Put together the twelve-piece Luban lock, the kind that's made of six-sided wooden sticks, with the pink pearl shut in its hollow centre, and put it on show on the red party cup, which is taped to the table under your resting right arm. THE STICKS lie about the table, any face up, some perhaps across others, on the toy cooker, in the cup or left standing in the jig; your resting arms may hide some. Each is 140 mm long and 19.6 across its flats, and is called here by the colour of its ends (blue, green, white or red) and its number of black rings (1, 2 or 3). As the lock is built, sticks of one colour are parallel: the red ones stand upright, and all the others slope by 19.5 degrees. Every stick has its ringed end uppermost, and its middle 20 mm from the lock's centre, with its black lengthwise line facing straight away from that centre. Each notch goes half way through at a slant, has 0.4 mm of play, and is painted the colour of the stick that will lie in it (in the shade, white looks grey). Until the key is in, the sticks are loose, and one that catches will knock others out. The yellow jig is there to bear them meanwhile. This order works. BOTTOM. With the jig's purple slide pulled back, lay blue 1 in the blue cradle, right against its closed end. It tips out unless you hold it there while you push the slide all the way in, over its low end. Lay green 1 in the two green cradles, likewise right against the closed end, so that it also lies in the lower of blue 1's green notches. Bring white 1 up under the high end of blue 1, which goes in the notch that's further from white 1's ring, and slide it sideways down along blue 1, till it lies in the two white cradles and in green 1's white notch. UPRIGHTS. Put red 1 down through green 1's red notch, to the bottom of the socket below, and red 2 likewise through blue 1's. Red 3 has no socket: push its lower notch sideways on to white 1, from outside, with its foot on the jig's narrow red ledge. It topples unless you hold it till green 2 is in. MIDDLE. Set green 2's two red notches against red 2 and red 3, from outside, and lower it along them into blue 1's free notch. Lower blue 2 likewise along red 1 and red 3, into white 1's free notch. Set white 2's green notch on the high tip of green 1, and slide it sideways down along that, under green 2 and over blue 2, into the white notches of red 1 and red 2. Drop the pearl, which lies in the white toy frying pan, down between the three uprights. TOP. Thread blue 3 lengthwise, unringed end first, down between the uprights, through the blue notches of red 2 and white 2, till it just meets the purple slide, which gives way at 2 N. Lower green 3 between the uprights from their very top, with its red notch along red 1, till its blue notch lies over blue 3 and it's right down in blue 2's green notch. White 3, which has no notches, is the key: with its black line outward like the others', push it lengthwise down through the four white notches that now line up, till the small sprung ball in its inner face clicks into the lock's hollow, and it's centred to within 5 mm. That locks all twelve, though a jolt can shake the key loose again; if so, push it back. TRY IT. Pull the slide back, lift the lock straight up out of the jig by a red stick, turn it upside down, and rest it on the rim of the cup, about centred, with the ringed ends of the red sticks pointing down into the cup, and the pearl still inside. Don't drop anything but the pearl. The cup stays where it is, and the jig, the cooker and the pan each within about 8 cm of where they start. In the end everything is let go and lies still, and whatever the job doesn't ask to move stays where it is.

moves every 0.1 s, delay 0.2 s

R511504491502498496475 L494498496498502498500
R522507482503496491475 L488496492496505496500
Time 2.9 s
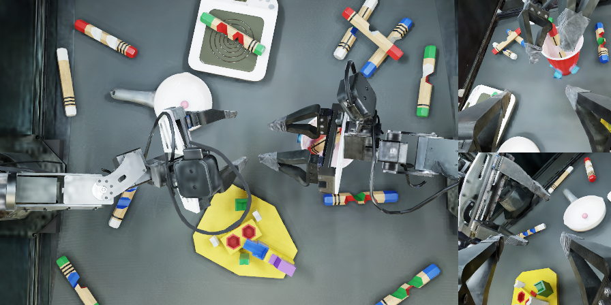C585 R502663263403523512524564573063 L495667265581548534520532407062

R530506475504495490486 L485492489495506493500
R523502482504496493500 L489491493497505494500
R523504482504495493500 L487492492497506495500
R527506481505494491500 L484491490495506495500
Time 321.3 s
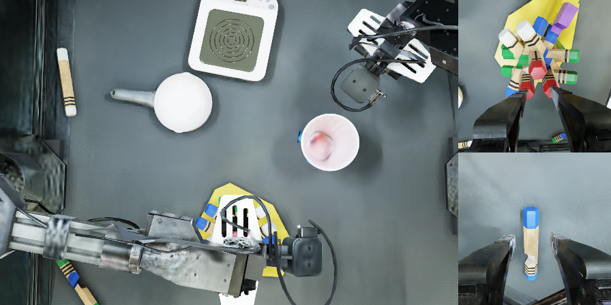C585 R556704304501600499423501564037 L490677224500600499499499400025

R520491522500501500500 L501479500
R513501519 L493477502499501492513
R506510512500501500500 L485475504499501486513
R503510508 L477480507499502482507
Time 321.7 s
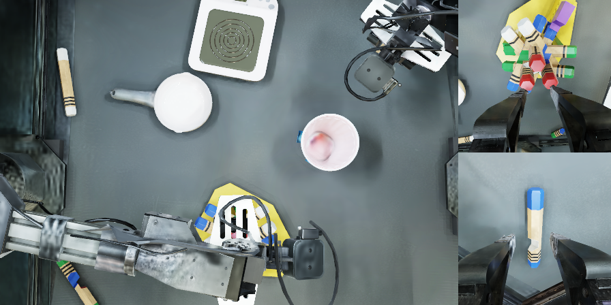C585 R562703308502600499423502564037 L490672224501600499499499400028

R503507505 L472488506499503481500
R502504504 L471494504499504480500
R502503503 L471495505499505480500
R503503503 L471496505499505480500
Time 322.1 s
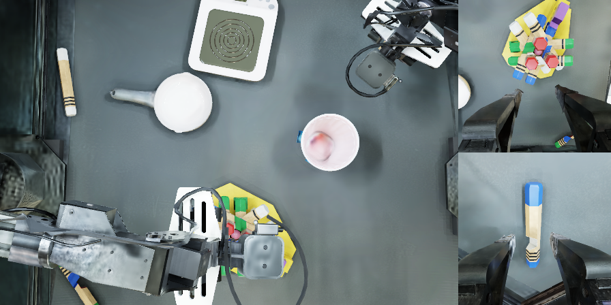C585 R562704310501600499423502564037 L482664227523597498498498400037

R503503503 L472497506499505481500
R502502503 L472498505499505481500
R501501502 L472499504499505481500
L473499504499505481500
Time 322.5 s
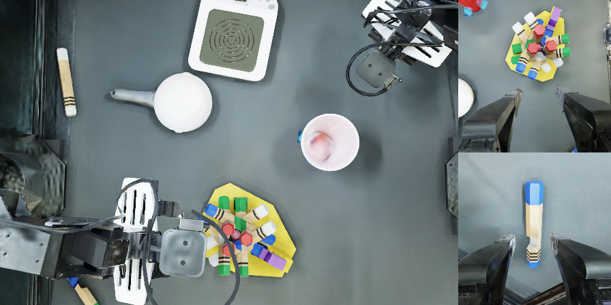C585 R563705310502600498423502564037 L472659229547588494493497400037

L473499504499506481500
L474500504499506483500
R499499501 L478502503499505485500
L483504502500503489500
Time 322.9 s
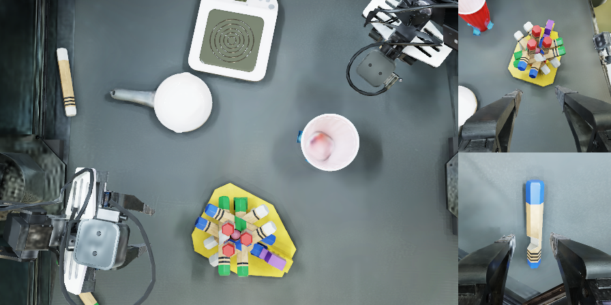C585 R563705310502600498423503564037 L461655231568572489487498401037

L488505502500502492500
R499499501 L490507500500503494500
L492508500500503496500
L494508500500502497500
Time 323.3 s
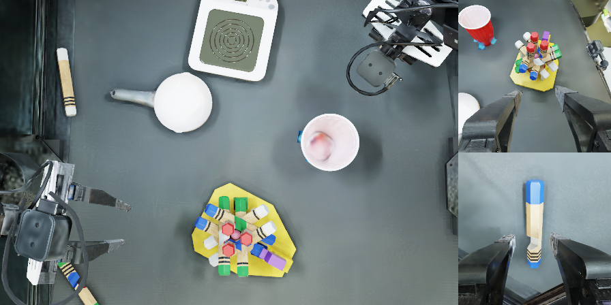C585 R563705310502600498423503564037 L454652232579559486483499401037

L496508501500501498500
L496509502501501498500
R499499501 L498508501
R498498502 L500510501
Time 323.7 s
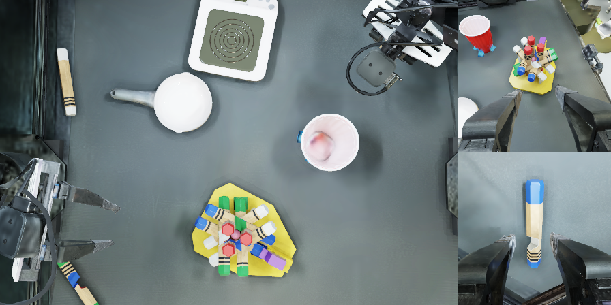C585 R563705310502600498423503564037 L451651232583553483480499402037

R498498503501500501500 L502511500
R499499501 L504511499
L504511500
L504511499
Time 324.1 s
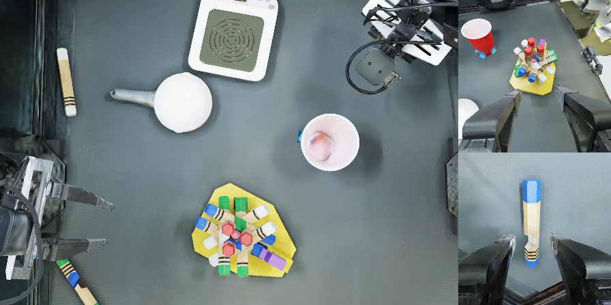C585 R562705311501600499423502564037 L449651232585551483480499402037

L504511499
L503509500
L502506499
L501503500
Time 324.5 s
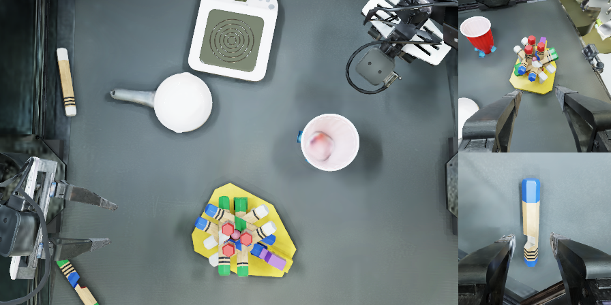C585 R562705311501600499423501564037 L450652232584552483480500402037

hold
hold
hold
R499500499
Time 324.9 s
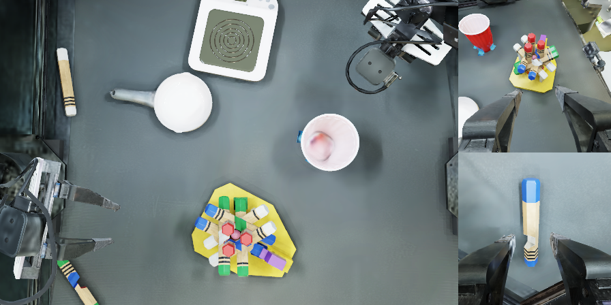C585 R562705311501600499423501564037 L450653232583553483480500402037

R498500498
R499509498
R498516497
R499516497500499499500
R500518496
R500517496
R500515495
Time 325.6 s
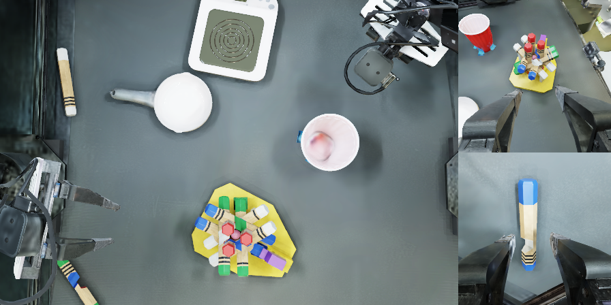C585 R562708312500600501423499564037 L450653232583553483480500402037

R500514495
R500514495
R500514495
R500514495
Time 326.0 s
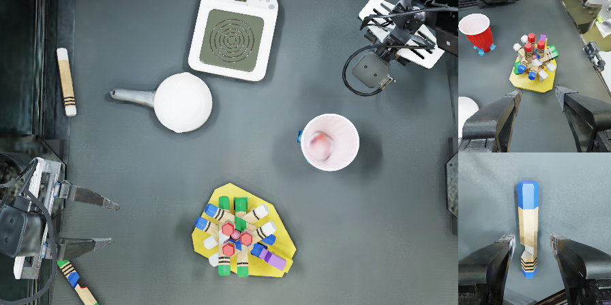C585 R562711312500600501423499564037 L450653232583553483480500402037

R500510496
R502507496
R502506496
R502505496
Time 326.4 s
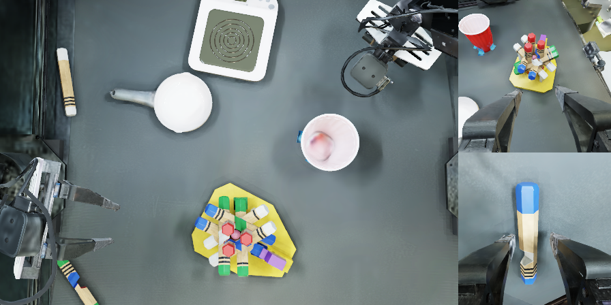C585 R562714312500600501423499564037 L450653232583553483480500402037

R502505495
R501505496
R501505495
R501505496
R501504497
R500503497
R500501498
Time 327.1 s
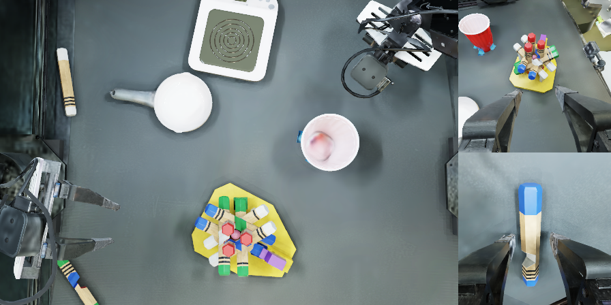C585 R562715312501600500423500564037 L450653232583553483480500402037

hold
hold
hold
R500500500500501500462
R499500500500501500462
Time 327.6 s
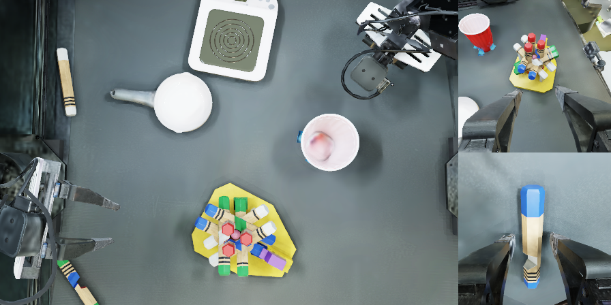C585 R562715311501600500423501564037 L450653232583553483480500402037

R500500499500500500477
R500500500500500500479
R500500501500500500479
R500500500500500500479
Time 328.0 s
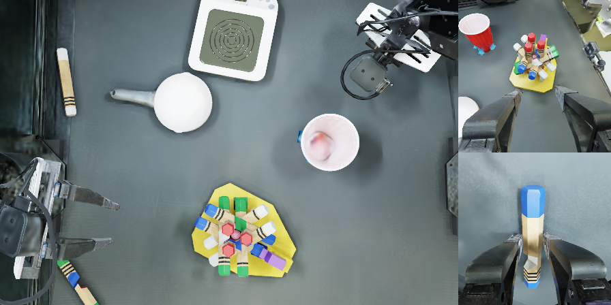C585 R562715311501600500423501564021 L450653232583553483480500402037

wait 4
R498496502501500501490
R497491504502500502490
R496479503502500502490
R496467502503500502490
R491460496506498506490
R485459489510496509490
R486469489509496508490
R484474484509495509490
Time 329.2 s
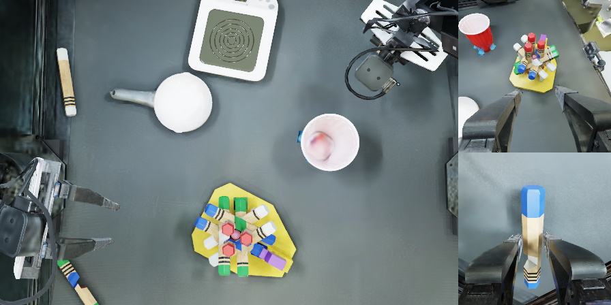C585 R561706310498600503422497563021 L450653232583553483480500402037

R482473481512494512490
R484479485509495510490
R483478484509494511490
R482476481511494513490
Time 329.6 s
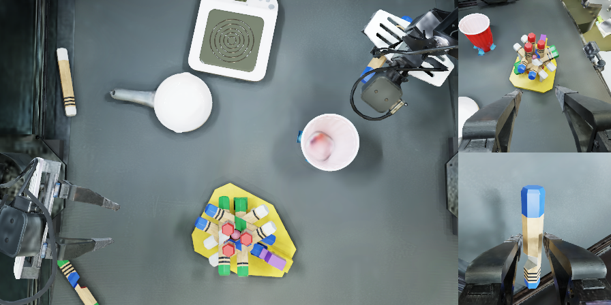C585 R556697304487598514419481556021 L450653232583553483480500402037

R485480485509495511490
R484478484509494512490
R483476482509494514490
R485480486507495511490
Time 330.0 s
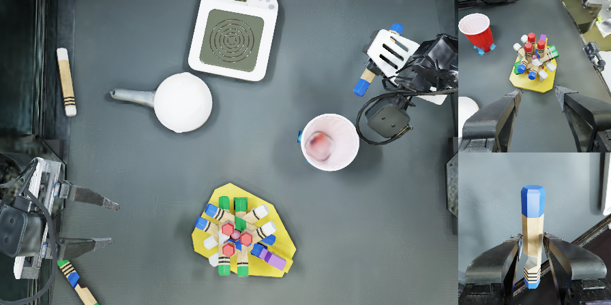C585 R551690298473594523419465547021 L450653232583553483480500402037

R483479484507495512490 L501501501
R482476481508494514490 L501502500
R484480485506495512490 L501502500
R481479485506494513490 L502505501500502501500
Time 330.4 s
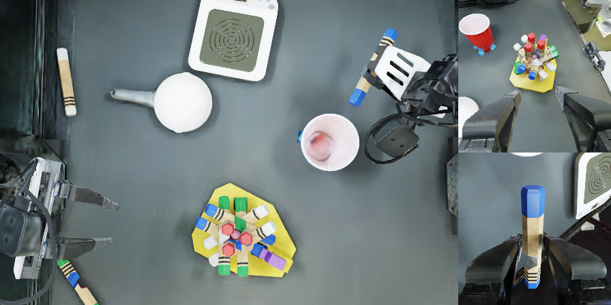C585 R546683292459586529422450538021 L450653232583553483480500402037

R477476485507494515490 L504508503499503502500
R481480487506495512490 L504507504
R479480486506495513490 L505506504497502501500
R476477486507495516490 L505505502497505499500
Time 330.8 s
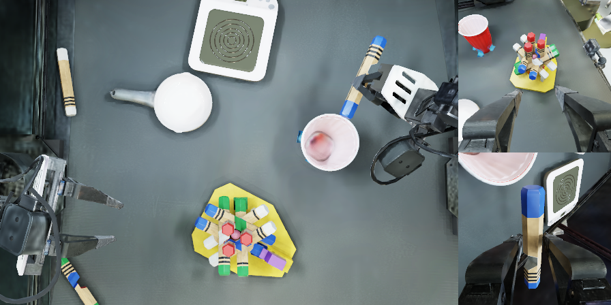C585 R540676286444576531428436527021 L451655233582554482477501403037

R471475482507494519490 L507505505496504499500
R470475480506493520490 L508505505494504499500
R470478477505491520490 L509505505494506498500
R471480474503490520490 L511502506494507497500
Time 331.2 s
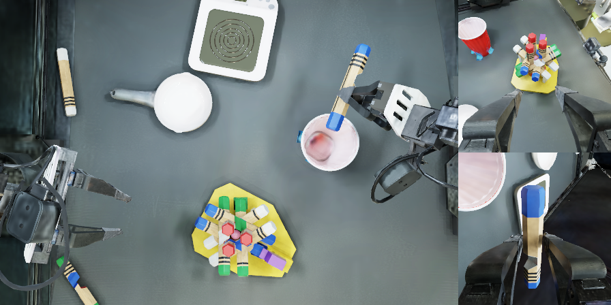C585 R532669280429562532440422518021 L453656235582553477471502404037

R474483469500488519490 L513502507493508497500
R475486465498487518490 L515501507492509496500
R483492474498490512490 L512498505493506496500
R486494472497488510490 L516495508494508494500
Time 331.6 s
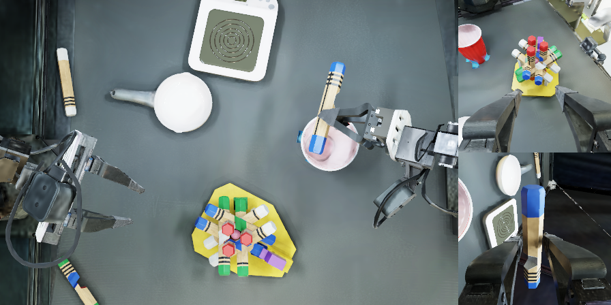C585 R523663271413543524458410510021 L457659238580550467461501408037

R486496467495486510490 L521495510494513492500
R488497473497489507490 L517495510494509494500
R486496474494488507490 L521494514494510492500
R481494475490487508490 L527495515494515489500
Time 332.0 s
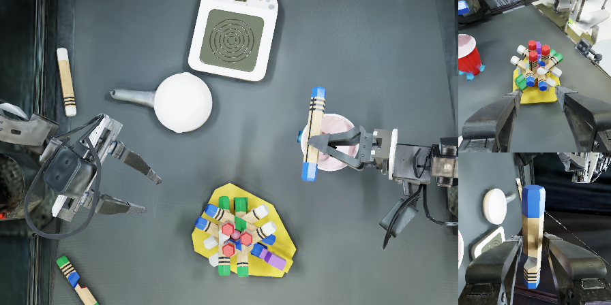C585 R519661261406532510469405509021 L462661243578545456451499413037

R479493474488484508490 L532496522493517487500
R479492477488484507490 L532495525493517487500
R484491487492489506490 L522493516495512490500
R485491488492489505490 L522493516496512490500
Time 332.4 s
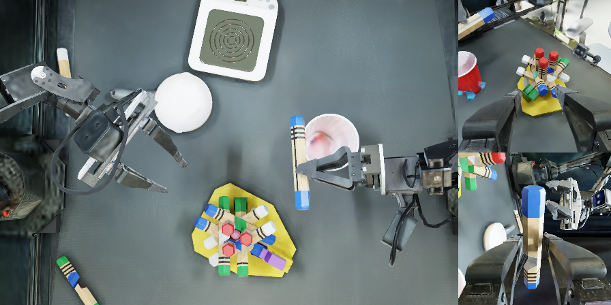C585 R514661250404526490473405516021 L471663249572534440436500423037

R483490484489487504490 L526494518496514488500
R486490489491491503490 L520492515496511490500
R486491490492490502490 L520492515496511490500
R486491490491489501490 L522491514497512489500
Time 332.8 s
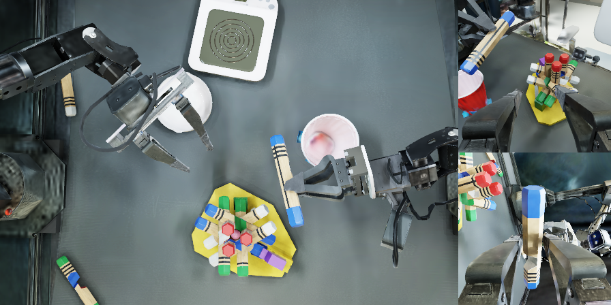C585 R510660244406520473473406523021 L479664256564525428425504434037

R487491491491489501490 L522492513498512489500
R489492493492491501490 L518492503498508492500
R490491494494493501490 L514492494499505494500
R491491496495494501490 L512490488499504495500
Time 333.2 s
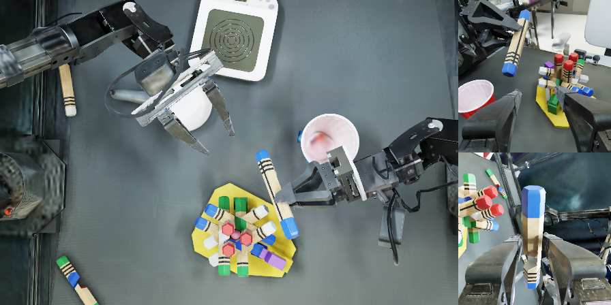C585 R507659239410518459469409528021 L487666261557517419418508444037

R492492499495496501490 L510489486499503495500
R493493501496497501490 L508489488499503495500
R493493501496497501490 L507489490500502496500
R493493501496497501490 L507489490500502496500
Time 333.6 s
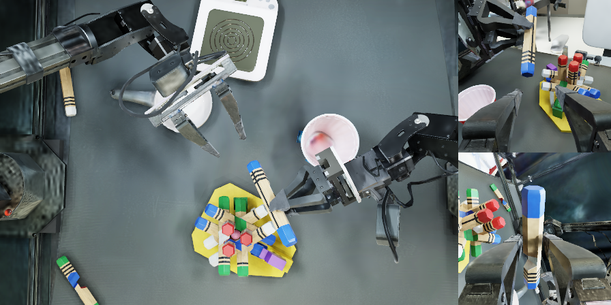C585 R505659237414516452466411530021 L491667259554515417416510447037

R494492501497498501490 L507489491500502496500
R495493503 L503487493499502496500
R496493503 L500484496500501496500
R496493503 L499485497500500496500
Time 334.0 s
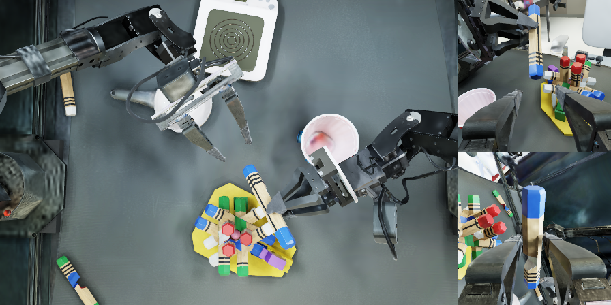C585 R504659236416516448464412531021 L493667258553515417415510448037

R496493503 L500485497500500496500
R496493503 L499485497500500496500
R498495504 L499485496500501496500
R498497503 L499485496499501496500
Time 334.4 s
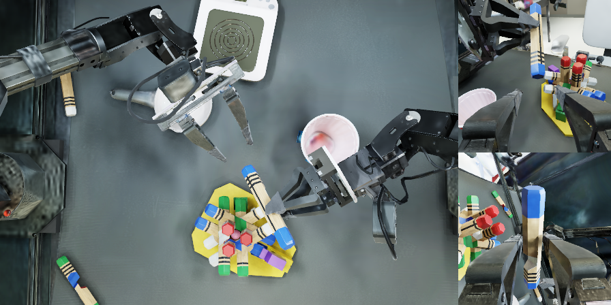C585 R504658236416515448464412531021 L493667258554515417416511448037

R499499502 L499485497499501496500
L499487497500501497500
L499491498
L500494498
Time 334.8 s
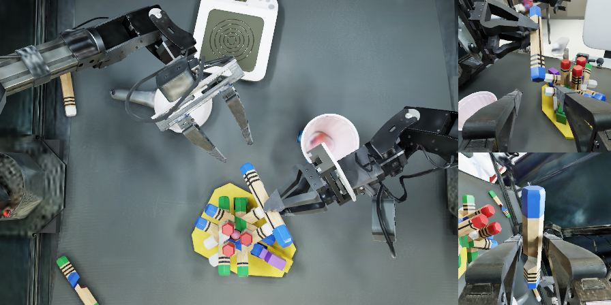C585 R503657236416514448465412532021 L493665257554513417416512448037

L500497499
hold
hold
hold
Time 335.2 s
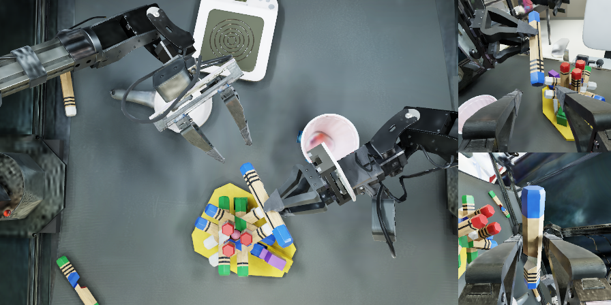C585 R503657236416514448465412532021 L493664257553513416416513448037

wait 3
L499501500
L499502499
L503503493
L506504487
L506504487
L505505489
L505505491
L504505492
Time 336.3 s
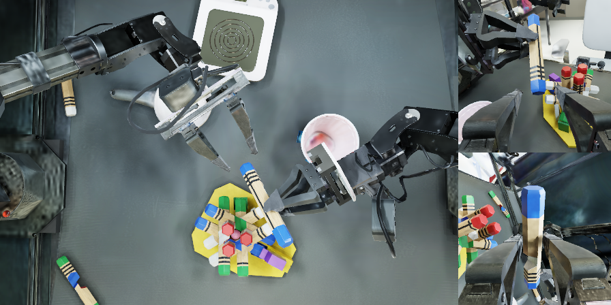C585 R503657236416514448465412532021 L495663253553513416415514449037

L503506492
L503506493
L503506493
L503507494
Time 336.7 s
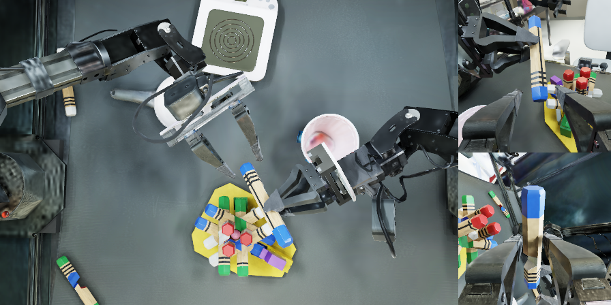C585 R503657236416514448465412532021 L497663251553513416415514449037

L502506497
L501505498
L500505500
L500505501
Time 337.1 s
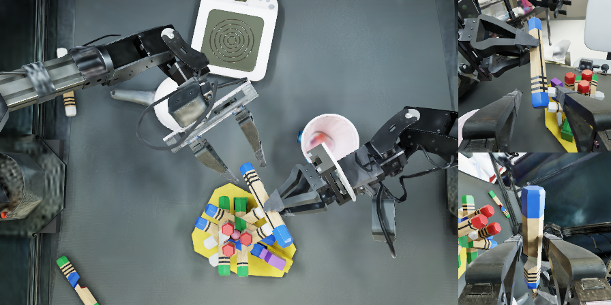C585 R503657236416514448465412532021 L498663249553513416415515449037

L500506500
L500505501
L500505501
L500505500
L500505500
L500503500
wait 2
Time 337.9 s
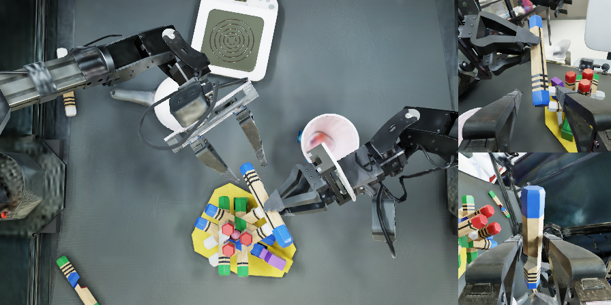C585 R503657236416514448465412532021 L498664249553513416416514448037

hold
L499501500500500499462
L499500500500500499462
L500500500500500500477
L500499500500500500481
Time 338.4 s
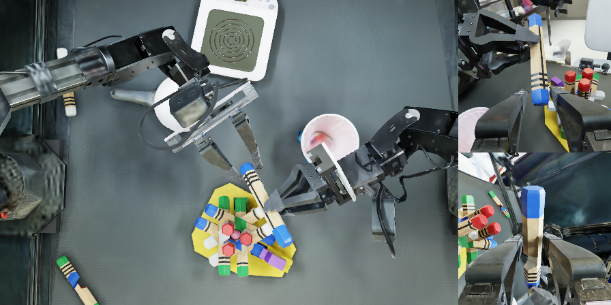C585 R503657236416514448465412532021 L498665249553513416416514448021

L499500500500500500481
L500500500500500500481
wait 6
R500500500500500500515
R500499500500500500515
R500500500500500500512
hold
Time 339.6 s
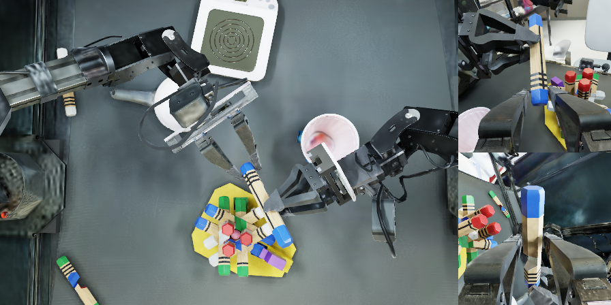C585 R503657236416514448465412532028 L498665249553513416416514448019

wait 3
R502498499
R504497499 L500499501
R514497506
R524497512
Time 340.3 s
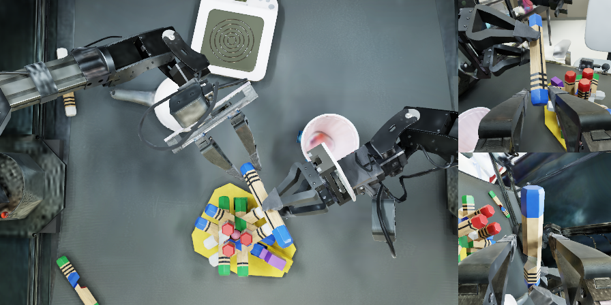C585 R503657236416514448465412532035 L498665249553513416416514448019

R530497515499505499500 L500498501
R533498511497509498500 L500496502
R529500501495513496500 L496494502501498501490
R525503495493517495500 L492492503502497502490
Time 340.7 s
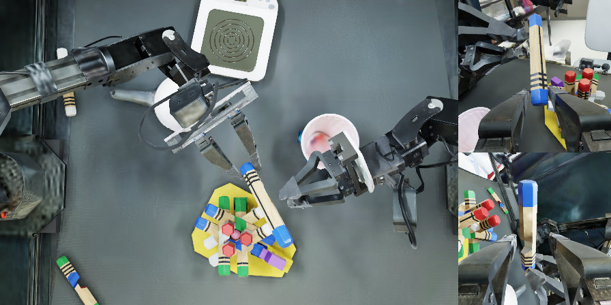C585 R511655241414514451467412533035 L498665249553513416416514448019

R522504494490518494500 L482490501506493506490
R522505491488517494500 L473489497508490511490
R521504493486516493500 L467489495510489513490
R522506493485515492500 L465491495510489513490
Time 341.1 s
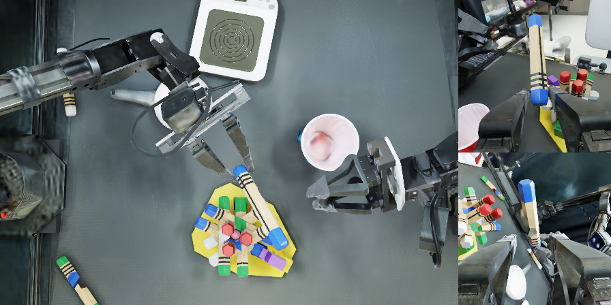C585 R519653241406514468472416546035 L494663248556519419417510445019

R521505493483513491500 L466493492510491514490
R520505493482511491500 L466494490510492516490
R518505493481510490500 L466496488511493517490
R518505493481509490500 L467497489511493516490
